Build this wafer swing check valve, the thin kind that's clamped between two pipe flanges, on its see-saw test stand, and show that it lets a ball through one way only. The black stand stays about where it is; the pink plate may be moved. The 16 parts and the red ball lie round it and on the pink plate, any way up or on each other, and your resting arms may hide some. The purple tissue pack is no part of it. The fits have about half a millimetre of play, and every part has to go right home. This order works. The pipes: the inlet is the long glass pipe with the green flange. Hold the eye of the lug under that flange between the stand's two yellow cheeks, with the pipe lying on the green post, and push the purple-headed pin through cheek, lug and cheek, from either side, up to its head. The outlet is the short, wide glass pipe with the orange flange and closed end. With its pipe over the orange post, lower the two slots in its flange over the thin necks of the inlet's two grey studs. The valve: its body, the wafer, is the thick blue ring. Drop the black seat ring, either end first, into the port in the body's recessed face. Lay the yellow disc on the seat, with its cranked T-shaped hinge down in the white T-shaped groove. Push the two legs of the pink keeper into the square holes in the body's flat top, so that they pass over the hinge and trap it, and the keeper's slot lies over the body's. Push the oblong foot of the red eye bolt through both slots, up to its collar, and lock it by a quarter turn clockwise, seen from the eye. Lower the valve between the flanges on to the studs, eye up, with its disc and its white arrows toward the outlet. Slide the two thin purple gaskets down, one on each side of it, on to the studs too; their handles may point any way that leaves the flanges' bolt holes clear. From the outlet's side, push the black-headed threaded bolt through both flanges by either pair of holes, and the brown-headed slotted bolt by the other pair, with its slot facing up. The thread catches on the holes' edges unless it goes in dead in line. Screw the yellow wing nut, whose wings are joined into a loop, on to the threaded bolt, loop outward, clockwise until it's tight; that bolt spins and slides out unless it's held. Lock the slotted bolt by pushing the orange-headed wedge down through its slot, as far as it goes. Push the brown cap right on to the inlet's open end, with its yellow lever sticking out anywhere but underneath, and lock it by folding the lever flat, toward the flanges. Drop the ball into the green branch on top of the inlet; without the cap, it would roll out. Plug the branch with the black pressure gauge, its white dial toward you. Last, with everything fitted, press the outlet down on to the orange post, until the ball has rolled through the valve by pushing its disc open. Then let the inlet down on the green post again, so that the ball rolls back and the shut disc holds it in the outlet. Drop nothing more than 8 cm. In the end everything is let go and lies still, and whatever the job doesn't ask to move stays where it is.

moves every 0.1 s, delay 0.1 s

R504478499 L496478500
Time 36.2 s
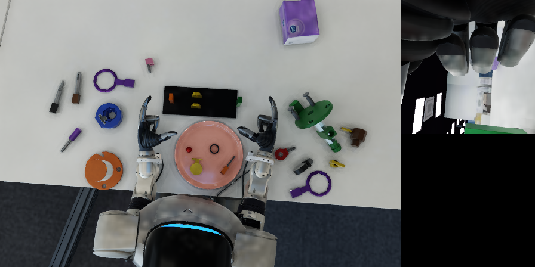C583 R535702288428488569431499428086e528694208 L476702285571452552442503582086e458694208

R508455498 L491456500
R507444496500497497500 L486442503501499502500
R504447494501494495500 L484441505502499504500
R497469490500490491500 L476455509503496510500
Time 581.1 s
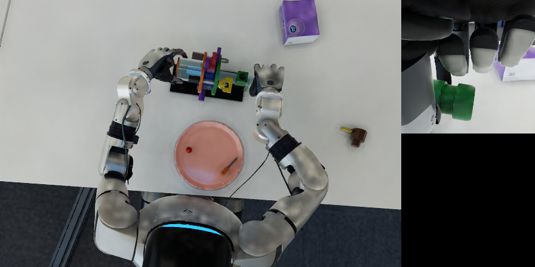C583 R535702311492600504484503401025e556664245 L486700315581558488515498599055e448683252

R497500491 L496499488
R497500491500498500490 L496499488500498500490
R497500491 L497499488
R497500491500498500490 L497499488500498500490
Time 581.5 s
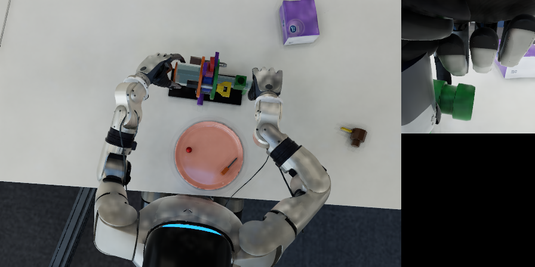C583 R534702308491600504486503401025e557664244 L485700312581557490514498599055e447685249

R497500490 L497499488
R497500490500498499490 L496499487500498500490
R496500491 L496499487
R496500491500498499490 L496499488501498501490
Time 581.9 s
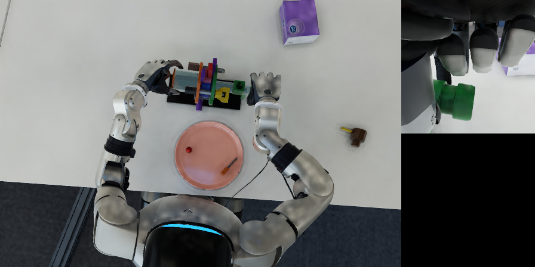C583 R533702305491600504488503401025e558664242 L483700307582557491512499599055e445687245

R496501490 L497499488
R497501490500498500490 L497500487500498500490
R497501490 L497500487
R497500491500498500490 L497500488500498500490
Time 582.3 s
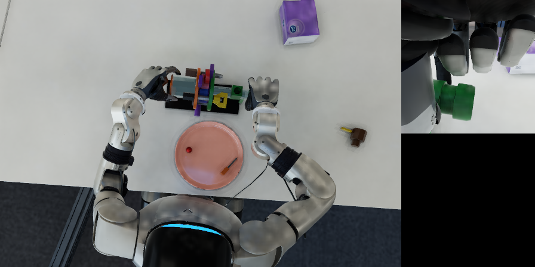C583 R532702301491600504490503401025e559664241 L482699303582557493510498600055e444688241

R497500494 L498500492
R497500494 L498501493
R498500494501499500490 L498501492500499500490
R497501493 L497501491
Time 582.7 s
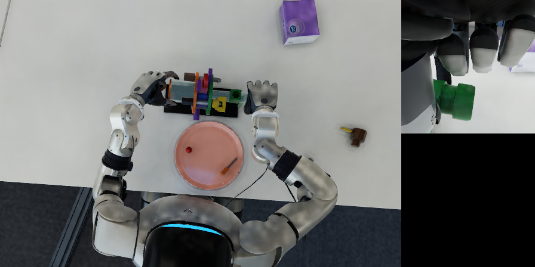C583 R531702299491600503491503400025e560664239 L481699300582557494509498600055e443689238

R498501496 L498501494
R499501498 L499502497
R500502500 L500503498
R500503500 L500504498
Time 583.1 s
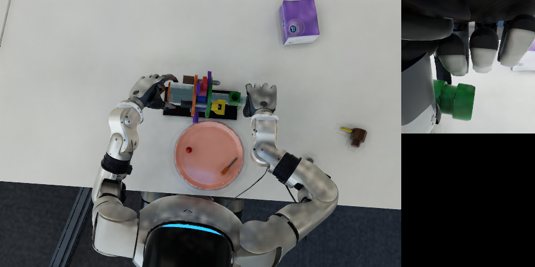C583 R530702298491600504492503400025e560665239 L481699298582557494508498600055e443690237

R500504500 L500505499
R500504500 L500505499
R500503500 L500505499
R500503500 L499505499
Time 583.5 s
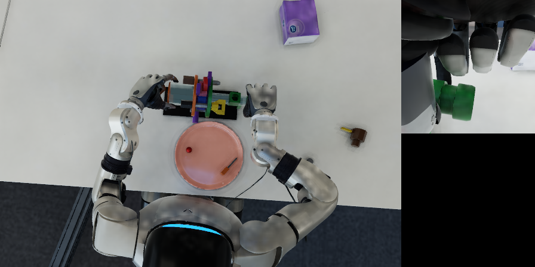C583 R530703298491600504492503400025e560665239 L481699298582557495508498600055e443690237

R499503500 L499505498
L499505498
L499504498
L499504499
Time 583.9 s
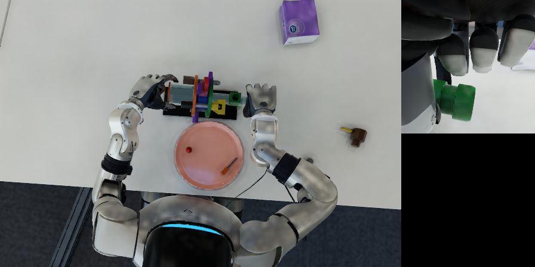C583 R531703298491600504492503400025e560665238 L481700298582557495508497600055e443690236

L500503499
L499503499
hold
hold
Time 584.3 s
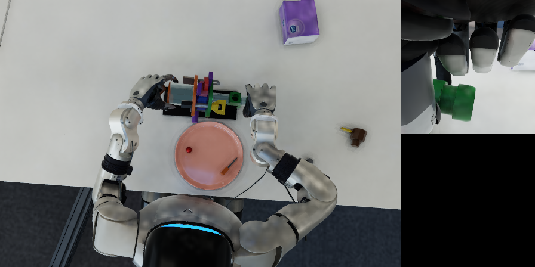C583 R530703298492600504492504400025e560665238 L481700298582557495508497600055e443690236

hold
R500500499499499500516 L500500499
R500500499499499500516
R500500499499499500513 L501499499
R502499500
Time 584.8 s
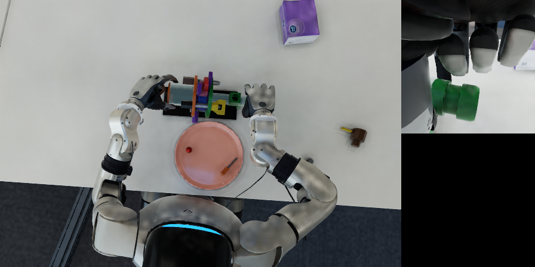C583 R530703298491600504494503400033e560665239 L481700298582557495507498600055e443690236

R502499500
R502499500
hold
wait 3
R501488499
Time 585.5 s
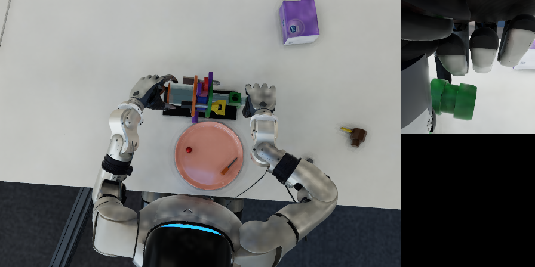C583 R530703298491600503493503400033e561664238 L481700298582557495507498600055e443690236

R503476497
R507468485504494499500
R509467474507488499500
R505472470509482501500
